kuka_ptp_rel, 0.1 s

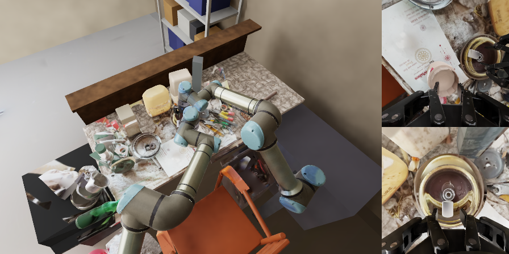R joints 102 -41 58 -112 -89 -119, 768 -173 86, 7 3 -100, -74 -66 -8, 51. L joints 34 -44 58 -120 -88 69, 601 -146 148, 19 -20 -96, 80 -53 27, 44. Camera 33 256 1267, 45 -30 -84, -56 -83 0

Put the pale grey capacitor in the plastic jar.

R: GRIP(50.9)
L: PTP_REL {A1 0.00, A2 -0.22, A3 -0.37, A4 0.56, A5 0.00, A6 0.00}
L: GRIP(43.4)
